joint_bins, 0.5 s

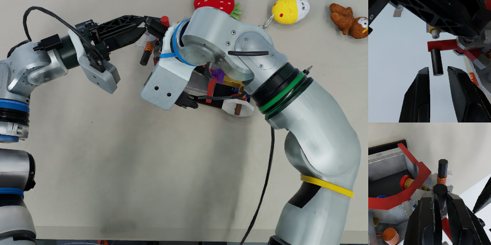R joints -111 -39 72 27 1 -22 70, 376 -6 220, 42 38 -83, 22 84 50, 13. L joints -69 49 -23 47 28 -61 -16, 410 32 248, 45 -90 -1, 0 1 -100, 19. Camera 80 -42 663, 36 0 -93, 0 -100 0

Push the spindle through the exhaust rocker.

128 128 128 128 128 128 128 28 133 134 130 124 122 125 125 54
